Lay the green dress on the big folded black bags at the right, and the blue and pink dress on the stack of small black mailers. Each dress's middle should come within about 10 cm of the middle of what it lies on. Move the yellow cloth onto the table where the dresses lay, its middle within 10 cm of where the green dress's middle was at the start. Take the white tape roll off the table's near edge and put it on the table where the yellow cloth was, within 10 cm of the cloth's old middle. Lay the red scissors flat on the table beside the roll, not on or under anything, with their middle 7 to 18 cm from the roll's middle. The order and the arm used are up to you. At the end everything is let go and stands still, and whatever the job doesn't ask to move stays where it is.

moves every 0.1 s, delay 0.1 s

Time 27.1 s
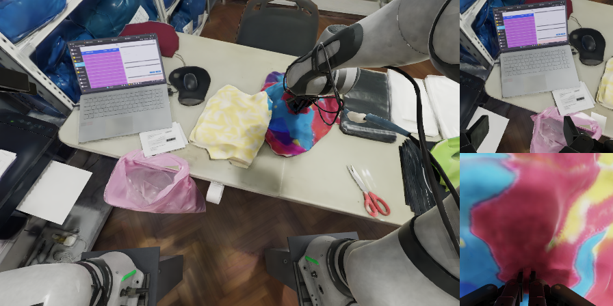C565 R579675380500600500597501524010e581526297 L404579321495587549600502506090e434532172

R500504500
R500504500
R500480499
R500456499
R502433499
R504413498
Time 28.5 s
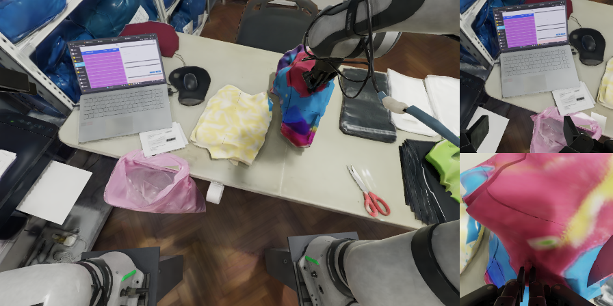C565 R584644383499600502597500525009e583514280 L404579321495587549600502506090e434532172

R500487492
R500486494
R500488496
R500491498
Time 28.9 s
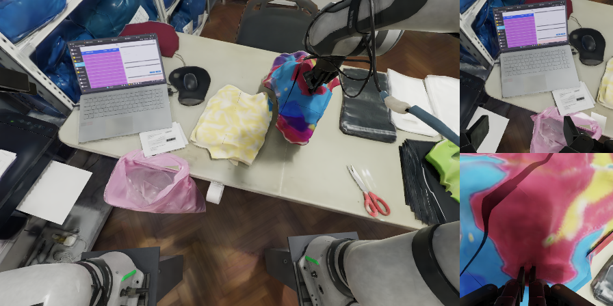C565 R584642381499600500597500525009e583513279 L404579321495587549600502506090e434532172

R500496498
hold
R499504499
R499504499
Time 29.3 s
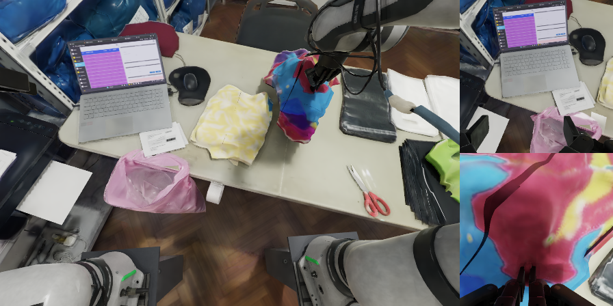C565 R584640381500600500597500525009e583513277 L404579321495587549600502506090e434532172

R499503500
R500502502
R500501503
R500501503
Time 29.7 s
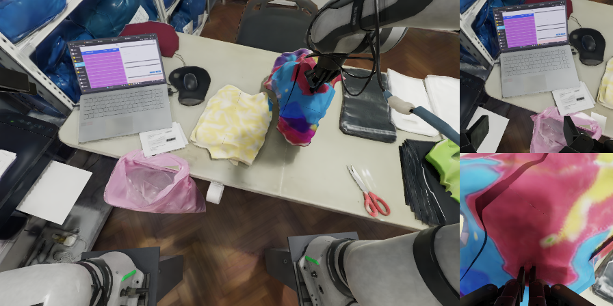C565 R584641380500600500597500525009e583513277 L404579321495587549600502506090e434532172

R500501503
R500501503
R500501503
R500501503
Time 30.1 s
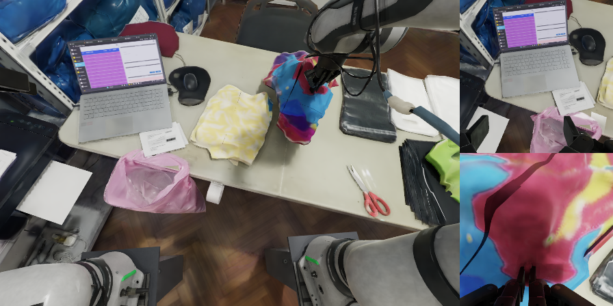C565 R584641380500600500597500525009e583513277 L404579321495587549600502506090e434532172

R500501503
R500501503
R500501502
R500501501
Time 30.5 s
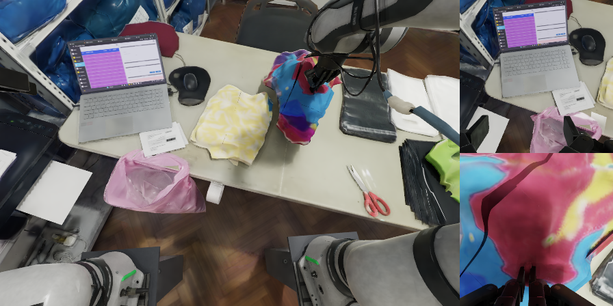C565 R584641380500600500597500525009e583513277 L404579321495587549600502506090e434532172

hold
hold
hold
hold
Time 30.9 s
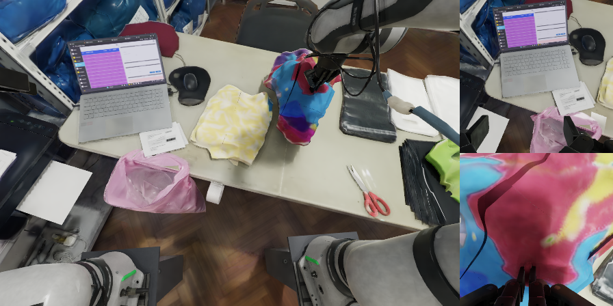C565 R584641380500600500597500525009e583513277 L404579321495587549600502506090e434532172

hold
hold
hold
hold
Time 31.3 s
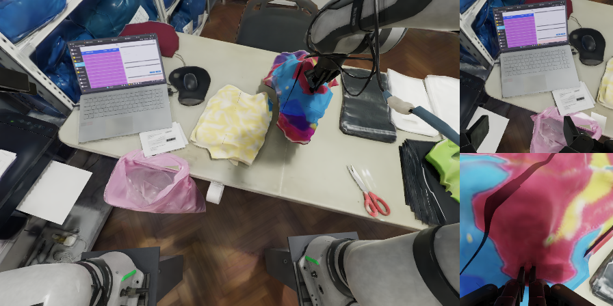C565 R584641380500600500597500525009e583513277 L404579321495587549600502506090e434532172

hold
hold
hold
hold
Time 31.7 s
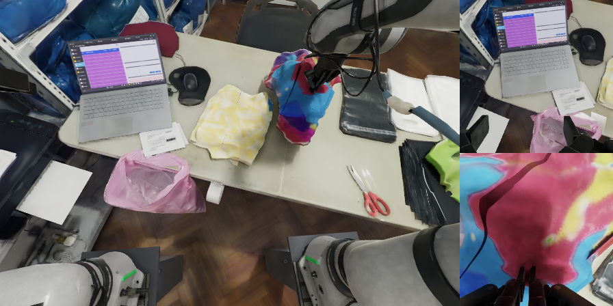C565 R584641380500600500597500525009e583513277 L404579321495587549600502506090e434532172

hold
hold
hold
hold
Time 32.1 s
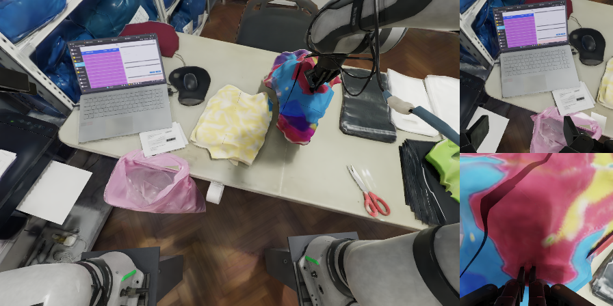C565 R584641380500600500597500525009e583513277 L404579321495587549600502506090e434532172

hold
hold
hold
hold
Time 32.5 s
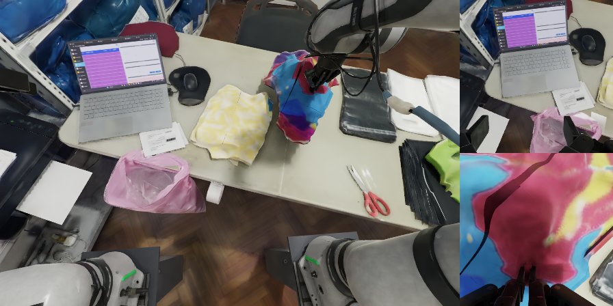C565 R584641381500600500597500525009e583513277 L404579321495587549600502506090e434532172

hold
hold
hold
hold
